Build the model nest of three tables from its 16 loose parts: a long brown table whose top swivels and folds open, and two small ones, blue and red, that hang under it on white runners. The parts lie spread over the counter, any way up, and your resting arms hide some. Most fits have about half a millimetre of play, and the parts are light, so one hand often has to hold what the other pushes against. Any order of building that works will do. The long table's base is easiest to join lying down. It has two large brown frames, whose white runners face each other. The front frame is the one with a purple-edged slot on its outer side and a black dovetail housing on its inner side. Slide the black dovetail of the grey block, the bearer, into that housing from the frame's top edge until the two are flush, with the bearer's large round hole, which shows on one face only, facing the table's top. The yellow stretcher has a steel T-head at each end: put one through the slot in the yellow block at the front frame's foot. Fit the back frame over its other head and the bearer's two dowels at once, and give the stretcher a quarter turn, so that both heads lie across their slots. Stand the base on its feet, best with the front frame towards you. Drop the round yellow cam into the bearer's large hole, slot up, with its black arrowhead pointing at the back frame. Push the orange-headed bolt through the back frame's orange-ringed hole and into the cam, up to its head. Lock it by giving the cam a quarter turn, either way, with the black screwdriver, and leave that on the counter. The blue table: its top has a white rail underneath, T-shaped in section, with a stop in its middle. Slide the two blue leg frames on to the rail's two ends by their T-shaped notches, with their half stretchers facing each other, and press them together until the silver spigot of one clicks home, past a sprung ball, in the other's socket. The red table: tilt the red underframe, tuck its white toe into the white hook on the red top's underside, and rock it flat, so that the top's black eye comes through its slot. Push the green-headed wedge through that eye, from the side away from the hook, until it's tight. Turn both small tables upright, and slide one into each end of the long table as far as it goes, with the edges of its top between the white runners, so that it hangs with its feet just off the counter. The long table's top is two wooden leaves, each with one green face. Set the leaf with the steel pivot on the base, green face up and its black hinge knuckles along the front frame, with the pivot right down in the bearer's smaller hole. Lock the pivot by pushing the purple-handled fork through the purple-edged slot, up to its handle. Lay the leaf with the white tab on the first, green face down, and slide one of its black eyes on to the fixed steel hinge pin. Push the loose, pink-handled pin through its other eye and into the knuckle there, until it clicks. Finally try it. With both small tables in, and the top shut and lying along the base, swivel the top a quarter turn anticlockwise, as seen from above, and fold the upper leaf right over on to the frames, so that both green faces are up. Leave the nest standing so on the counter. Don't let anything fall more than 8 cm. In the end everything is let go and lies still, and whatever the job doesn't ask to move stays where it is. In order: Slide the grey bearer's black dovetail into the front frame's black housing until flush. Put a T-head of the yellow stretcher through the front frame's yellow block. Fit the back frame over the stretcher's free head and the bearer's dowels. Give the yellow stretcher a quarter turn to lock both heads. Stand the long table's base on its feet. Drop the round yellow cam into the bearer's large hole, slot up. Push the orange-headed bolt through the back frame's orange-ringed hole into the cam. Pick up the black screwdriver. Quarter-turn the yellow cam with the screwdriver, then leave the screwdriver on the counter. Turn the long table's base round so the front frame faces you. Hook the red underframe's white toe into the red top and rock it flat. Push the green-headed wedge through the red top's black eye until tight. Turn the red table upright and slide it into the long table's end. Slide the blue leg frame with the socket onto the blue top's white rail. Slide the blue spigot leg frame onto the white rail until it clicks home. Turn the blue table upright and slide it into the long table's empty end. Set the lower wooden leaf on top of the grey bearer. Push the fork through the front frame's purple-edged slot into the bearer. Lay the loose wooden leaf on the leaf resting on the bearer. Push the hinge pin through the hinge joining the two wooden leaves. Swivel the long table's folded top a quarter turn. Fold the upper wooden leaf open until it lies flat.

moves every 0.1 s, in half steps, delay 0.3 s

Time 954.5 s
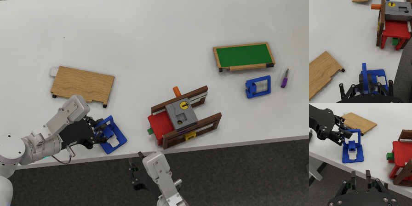C567 R497752317450542575583501555020e602694252 L475749340566558548558501418008e431679237

R578492500500508500500
R576492506500508500500
R577492514502508500500
R575494514502508502500
R575496516502508500500
